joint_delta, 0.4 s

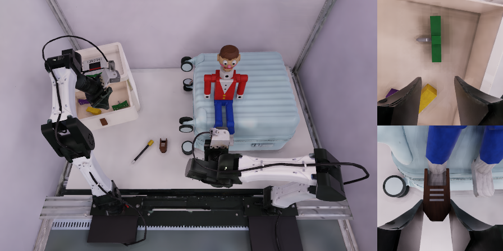R joints 80 75 54 -51 65 69, 178 -89 188, 92 -2 -40, -2 -100 1, 31. L joints 14 110 117 -90 28 76, 367 349 234, 23 -44 -87, -89 -45 -1, 41. Camera -198 -24 971, 52 4 -85, 1 -100 -4

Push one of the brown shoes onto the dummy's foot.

R466480467600491407469 L500500500500500500499
